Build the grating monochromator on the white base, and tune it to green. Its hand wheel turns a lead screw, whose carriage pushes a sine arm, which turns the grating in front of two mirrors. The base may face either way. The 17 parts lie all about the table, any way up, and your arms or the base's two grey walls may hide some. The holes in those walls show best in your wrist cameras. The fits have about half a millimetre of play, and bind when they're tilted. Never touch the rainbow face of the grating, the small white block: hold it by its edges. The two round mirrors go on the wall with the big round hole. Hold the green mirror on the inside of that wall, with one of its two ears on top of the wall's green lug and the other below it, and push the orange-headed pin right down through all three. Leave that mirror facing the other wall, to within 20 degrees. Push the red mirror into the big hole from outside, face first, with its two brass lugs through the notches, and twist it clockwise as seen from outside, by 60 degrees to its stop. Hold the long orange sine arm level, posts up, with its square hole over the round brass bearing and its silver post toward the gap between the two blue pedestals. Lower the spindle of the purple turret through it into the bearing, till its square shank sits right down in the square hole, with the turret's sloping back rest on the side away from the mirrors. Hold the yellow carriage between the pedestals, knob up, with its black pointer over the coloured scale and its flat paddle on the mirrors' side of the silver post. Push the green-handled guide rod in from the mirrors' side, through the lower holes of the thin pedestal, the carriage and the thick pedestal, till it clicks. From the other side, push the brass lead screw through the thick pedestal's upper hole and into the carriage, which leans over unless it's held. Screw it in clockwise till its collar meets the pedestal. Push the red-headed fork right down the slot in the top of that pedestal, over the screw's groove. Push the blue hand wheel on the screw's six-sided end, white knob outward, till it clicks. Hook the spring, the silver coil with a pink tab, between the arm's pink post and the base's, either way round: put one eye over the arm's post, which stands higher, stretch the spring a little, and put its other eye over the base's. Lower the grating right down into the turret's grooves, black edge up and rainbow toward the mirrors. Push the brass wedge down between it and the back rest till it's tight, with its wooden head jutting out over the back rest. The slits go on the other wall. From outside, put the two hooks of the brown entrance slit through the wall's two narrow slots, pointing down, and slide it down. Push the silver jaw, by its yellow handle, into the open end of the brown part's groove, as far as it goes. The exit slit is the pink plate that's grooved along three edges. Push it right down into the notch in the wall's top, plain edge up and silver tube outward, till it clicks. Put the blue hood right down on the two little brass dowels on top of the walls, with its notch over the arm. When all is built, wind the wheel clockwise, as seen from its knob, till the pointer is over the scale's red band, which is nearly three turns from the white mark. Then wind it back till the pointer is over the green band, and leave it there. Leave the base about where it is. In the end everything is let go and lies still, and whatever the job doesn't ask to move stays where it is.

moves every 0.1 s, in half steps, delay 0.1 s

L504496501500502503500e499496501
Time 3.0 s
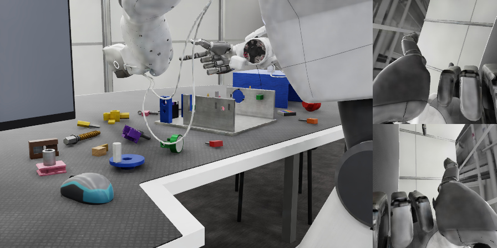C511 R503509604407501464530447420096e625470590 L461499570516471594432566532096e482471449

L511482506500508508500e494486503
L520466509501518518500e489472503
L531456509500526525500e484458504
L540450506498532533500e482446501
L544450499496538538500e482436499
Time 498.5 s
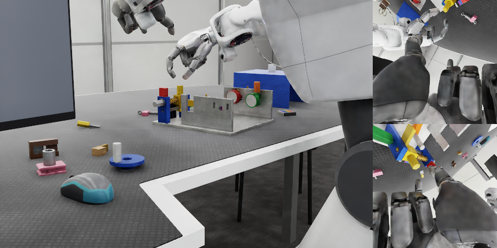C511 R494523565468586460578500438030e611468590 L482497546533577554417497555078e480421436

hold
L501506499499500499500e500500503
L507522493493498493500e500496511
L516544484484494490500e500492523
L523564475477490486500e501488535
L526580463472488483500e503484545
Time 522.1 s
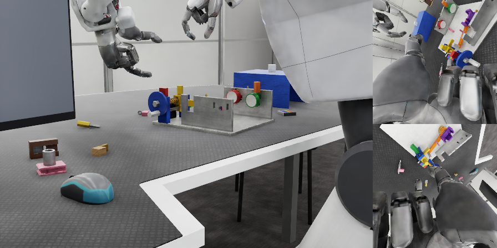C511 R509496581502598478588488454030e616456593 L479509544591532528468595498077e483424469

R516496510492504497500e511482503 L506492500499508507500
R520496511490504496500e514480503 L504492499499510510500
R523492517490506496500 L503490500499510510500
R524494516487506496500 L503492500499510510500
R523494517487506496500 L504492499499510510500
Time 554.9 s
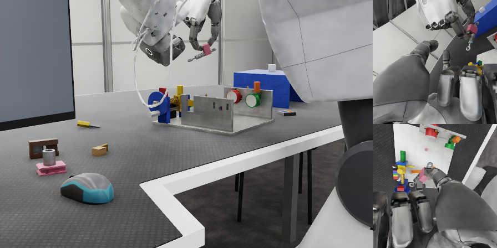C511 R515506558519591536588468534016e589416579 L490493541547478585501597525016e486461413

R507528501493486504490 L487496487504506516500
R506518500494490503490 L492496491503504511500
R504518501496490501490e499500499 L494498491504504510500
R504524501494486503490e497502500 L492498489504506513500
R507526501493484504490 L487498487504506516500
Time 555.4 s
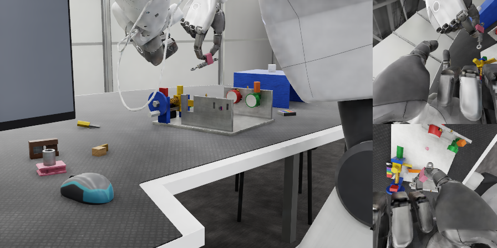C511 R517512558513593533584472546016e590418580 L488492538554480582490595529016e486459411

R507528501493486504490 L489498489504506516500
R504520501496490501490 L492498491504504510500
R504518501496490501490 L493498490504504510500
R506524500493486504490 L492498489503506514500
R507528501493486504490 L489498489503506514500
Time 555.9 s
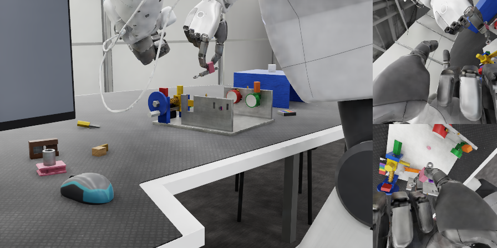C511 R519518559506596529579478558016e590421582 L486491535561485578481592534016e487458410

R507528501493486504490e493504499 L487498487504506516500
R504518501496490501490e490496493 L492498491503504511500
R504518501496490501490 L493500490501504510500
R506524500493486504490 L492500489504506513500
R507528501493486504490 L487498487504508516500
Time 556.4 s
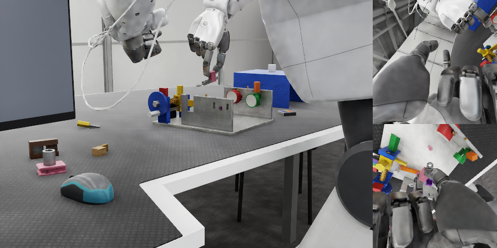C511 R521524559500597524572484568016e589424582 L484491532567490574472588537016e487457409

R506528503494486503490e487508496 L489498486504508516500
R504518501496490501490e486498491 L493500490503504508500
R501518499497494503490 L492500491501506510500
R503524500497494503490 L489500489501508516500
R503528500499494501490 L489498486503508517500
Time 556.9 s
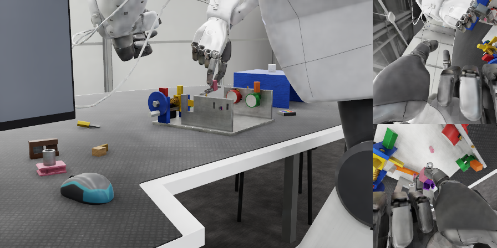C511 R523530560495598519565489575016e587427582 L482491529572497569464583542016e487456408

R501526501499496501490e482506490 L489498486504508516500
R500514500e482496487 L486498483504510518500
L483498480503514523500
L483498483503512520500
L485498482501512518500
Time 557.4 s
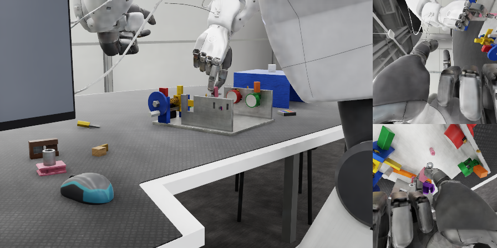C511 R523534560494598518564490577016e584428581 L478491524579509561454575548016e487455408

L485500479500514523500
Re486488486 L485498482501512521500
Re484486484 L485498482500512520500
L483500480499512521500
L483498483499512518500
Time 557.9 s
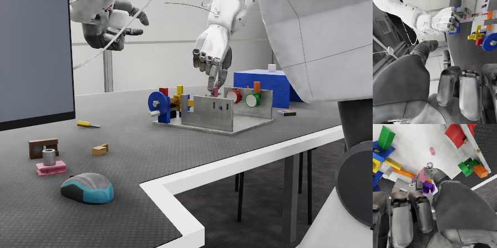C511 R523534560494598518564490577016e583426579 L474492519582525551447565554016e487454408

L483498480499512518500
L485500479497512520500
Re487490487 L483500480494512520500
Re486490486 L483498480494512520500
L483498480494512520500
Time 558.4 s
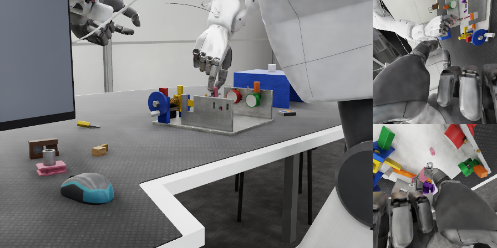C511 R523534560494598518564490576016e582425578 L470492514581542540442557558016e487452408

L482500479493512518500
L490500487496508510500
L490498487496506510500
L486500480493508516500
L483498480491508517500
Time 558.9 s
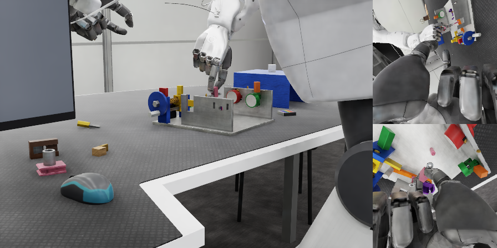C511 R523534560494598518564490576016e581425578 L466492509578555530440552561016e487452408

L489500486494506511500
L490498487494506508500
L489498486493506510500
Re492496491 L490498487493504510500
Re492496491 L490500487493504507500
